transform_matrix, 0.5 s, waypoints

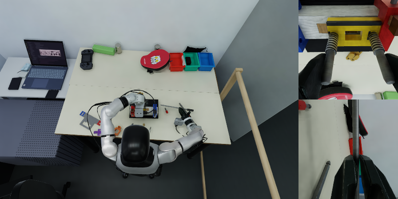R 347 -260 78, 89 43 -12, 19 -12 97, 8. L 337 14 136, 26 1 -97, -2 100 0, 70. Camera -155 -40 1126, 48 0 -88, 3 -100 2
right matrix: -0.407 0.189 0.894 0.347 0.894 -0.117 0.432 -0.260 0.186 0.975 -0.122 0.078; gripper: 0.008
left matrix: -0.965 -0.020 0.261 0.337 -0.018 1.000 0.010 0.014 -0.261 0.005 -0.965 0.136; gripper: 0.070

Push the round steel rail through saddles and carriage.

right matrix: -0.503 0.029 0.864 0.348 0.864 -0.007 0.503 -0.246 0.021 1.000 -0.022 0.082; gripper: 0.000
left matrix: -0.965 -0.031 0.261 0.338 -0.029 1.000 0.009 0.013 -0.261 0.001 -0.965 0.136; gripper: 0.029
